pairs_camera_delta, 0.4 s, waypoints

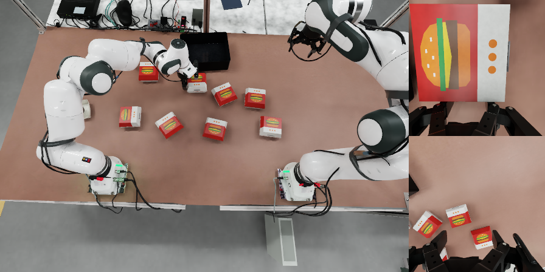R 436 -383 895, 1 33 94, 92 37 -14, 83. L -123 -334 1265, 0 30 95, 4 95 -30, 59. Camera 1133, 1 -30 -95

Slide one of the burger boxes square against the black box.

R: position x=-50 y=+21 z=+35 rotation rx=+1.8 ry=+0.7 rz=+5.8 grip=-5 | L: position x=+0 y=-9 z=-29 rotation rx=-0.4 ry=-1.3 rz=-1.1 grip=-1
